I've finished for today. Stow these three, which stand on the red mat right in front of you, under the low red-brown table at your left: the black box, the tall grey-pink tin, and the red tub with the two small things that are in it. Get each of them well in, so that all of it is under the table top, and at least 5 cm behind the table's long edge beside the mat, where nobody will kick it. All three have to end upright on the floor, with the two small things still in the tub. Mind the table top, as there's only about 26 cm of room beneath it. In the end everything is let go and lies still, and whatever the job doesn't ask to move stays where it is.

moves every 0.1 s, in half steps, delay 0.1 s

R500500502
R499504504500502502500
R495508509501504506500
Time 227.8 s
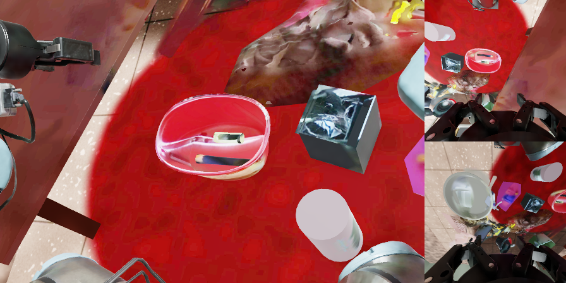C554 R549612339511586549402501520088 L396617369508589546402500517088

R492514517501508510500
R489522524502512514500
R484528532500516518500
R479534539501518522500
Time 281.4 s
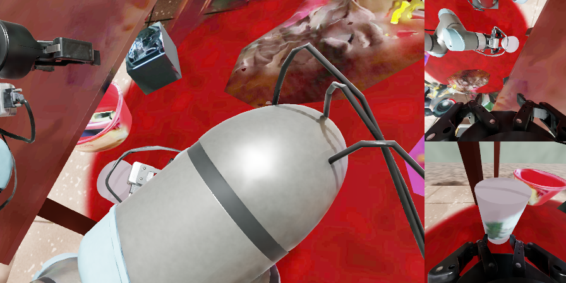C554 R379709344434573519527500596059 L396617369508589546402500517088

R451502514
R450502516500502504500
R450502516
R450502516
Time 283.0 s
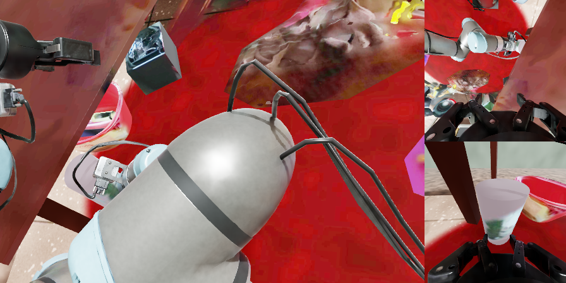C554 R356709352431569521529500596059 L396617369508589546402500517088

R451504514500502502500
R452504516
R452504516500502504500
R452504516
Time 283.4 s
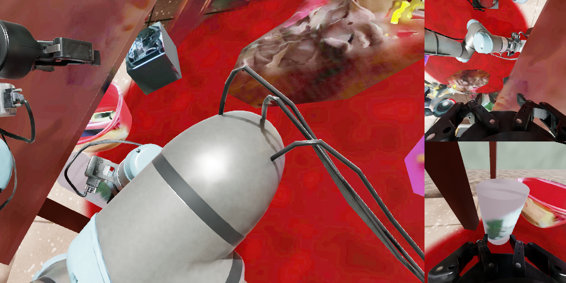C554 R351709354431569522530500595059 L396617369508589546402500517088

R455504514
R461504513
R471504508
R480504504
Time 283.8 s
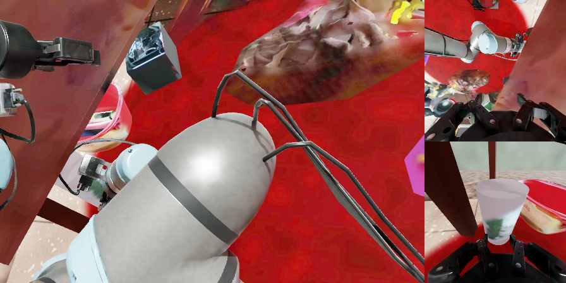C554 R346710356430568523531500595059 L396617369508589546402500517088

R502492498
R521482491
R552462482
R579442472
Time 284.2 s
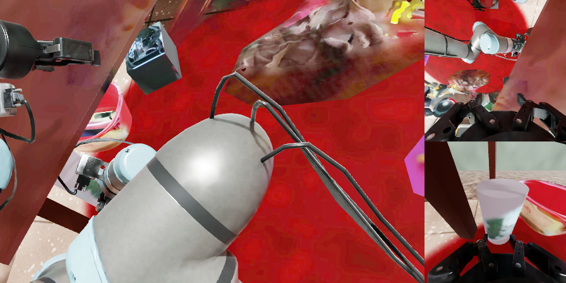C554 R345709356430568523531500595059 L396617369508589546402500517088

R601428465500500500514
R614418462500500500514
R620414459500500500524
R622412459500500500524
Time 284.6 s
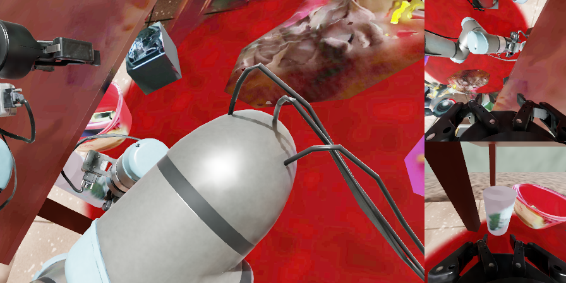C554 R356701353430568523531500595065 L396617369508589546402500517088

R608424463500500500517
R593436468500500500515
R564456478500500500507
R538472485500500500505
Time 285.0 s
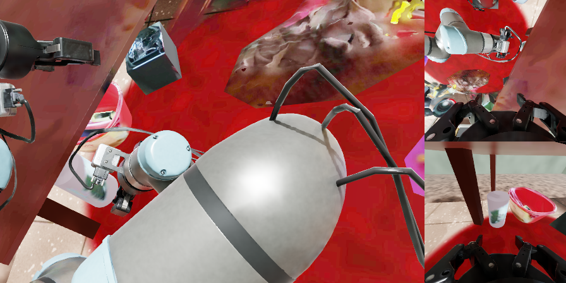C554 R369691349430568523531500595085 L396617369508589546402500517088

R521486491
R509492495
R504498498
hold
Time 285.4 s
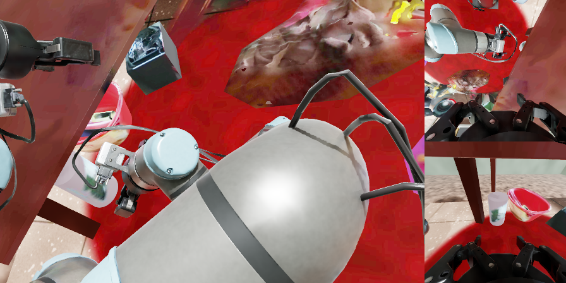C554 R373689347430567523531500595088 L396617369508589546402500517088

hold
hold
hold
hold
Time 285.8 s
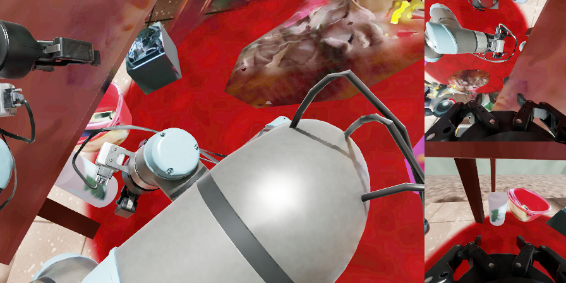C554 R373689347430567523531500595088 L396617369508589546402500517088

hold
hold
hold
hold
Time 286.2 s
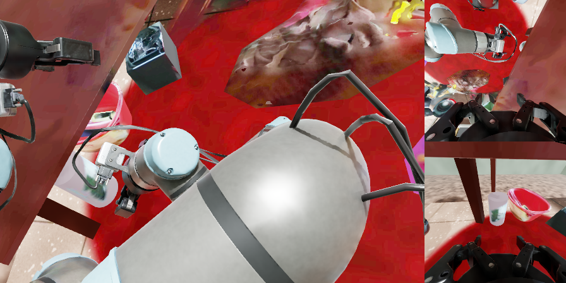C554 R373689347430568523531500595088 L396617369508589546402500517088

hold
hold
hold
hold
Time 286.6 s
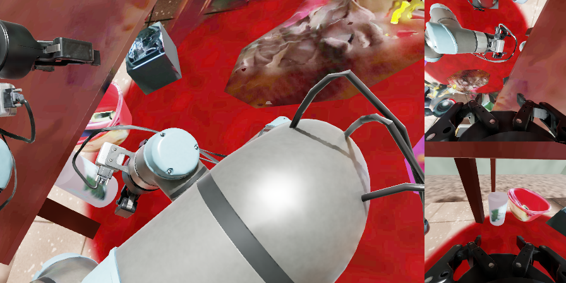C554 R373689347430568523531500595088 L396617369508589546402500517088

done
